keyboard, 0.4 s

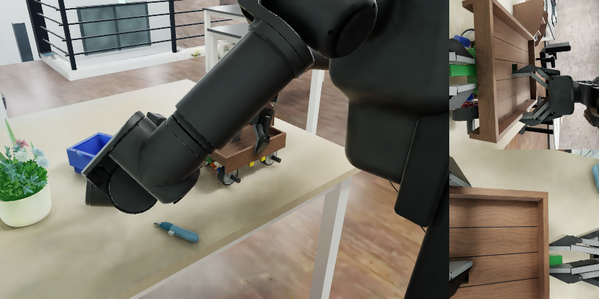R 57 471 892, -24 95 -22, -65 1 76, 84. L -72 482 849, 74 25 63, 64 2 -76, 26. Camera 551, 0 47 88, 100 0 0

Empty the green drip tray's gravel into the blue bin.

R> x14 L> a9 r3 s8 z11
